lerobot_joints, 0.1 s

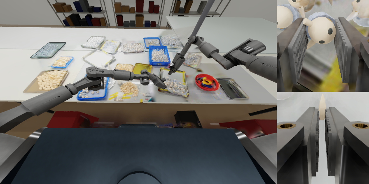R joints -28 66 63 -33 62 89 -92, 675 -337 37, -3 15 -99, 99 15 -1, 4. L joints 7 110 -5 -47 -72 28 -17, 511 -254 33, 21 -67 -71, -95 -31 1, 23. Torso joints 11. Base. Head 0 57. Camera 62 2 618, 54 -1 -84, 0 -100 1
{"right_j1.pos": -28.3, "right_j2.pos": 66.5, "right_j3.pos": 62.6, "right_j4.pos": -32.5, "right_j5.pos": 62.5, "right_j6.pos": 88.7, "right_j7.pos": -91.8, "right_grip.pos": 6, "left_j1.pos": 6.7, "left_j2.pos": 110.1, "left_j3.pos": -4.7, "left_j4.pos": -47.2, "left_j5.pos": -72.3, "left_j6.pos": 28.3, "left_j7.pos": -16.5, "left_grip.pos": 28, "t1.pos": 10.7, "forward.pos": 0.0, "left.pos": 0.0, "turn_left.pos": 0.0, "pan.pos": 0.0, "tilt.pos": 57.2}

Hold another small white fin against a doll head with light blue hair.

{"right_j1.pos": -27.7, "right_j2.pos": 67.2, "right_j3.pos": 62.7, "right_j4.pos": -30.0, "right_j5.pos": 61.8, "right_j6.pos": 87.8, "right_j7.pos": -93.2, "right_grip.pos": 0, "left_j1.pos": 6.6, "left_j2.pos": 110.1, "left_j3.pos": -4.4, "left_j4.pos": -46.5, "left_j5.pos": -72.6, "left_j6.pos": 27.9, "left_j7.pos": -16.0, "left_grip.pos": 22, "t1.pos": 10.7, "forward.pos": 0.0, "left.pos": 0.0, "turn_left.pos": 0.0, "pan.pos": 0.0, "tilt.pos": 57.1}
